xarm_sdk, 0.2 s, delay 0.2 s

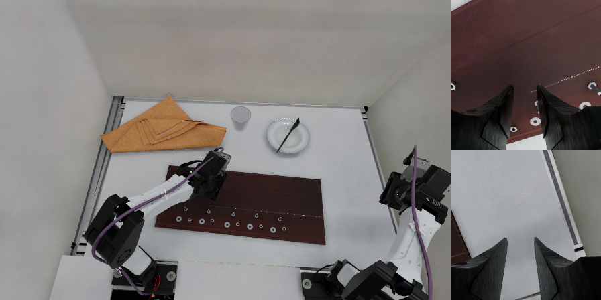R 248 -459 169, 61 -19 -77, -32 -95 -2, 31. L 283 109 66, 43 -19 -88, -41 -91 -1, 31. Camera -102 37 995, 51 3 -86, 5 -100 0
right.set_servo_cartesian([248.2, -459.2, 168.8, -178.8, -39.5, -19.7])
right.set_gripper_position(279)
left.set_servo_cartesian([283.1, 108.7, 65.6, -179.4, -28.3, -24.8])
left.set_gripper_position(279)

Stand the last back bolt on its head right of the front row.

right.set_gripper_position(288)
left.set_servo_cartesian([317.1, 174.6, 76.9, -179.7, -31.1, -17.4])
left.set_gripper_position(287)
